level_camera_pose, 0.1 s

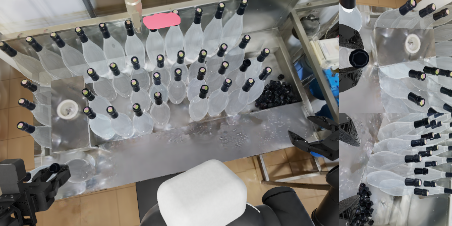R 463 745 188, -44 59 67, 84 0 54, 92. L -349 693 28, -2 83 55, 100 0 4, 31. Camera 944, 0 96 29, 100 0 0
R616686297456559567584500554092 L413673257498583555600500504031

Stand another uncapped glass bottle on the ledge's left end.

L413674257498583555600500504000
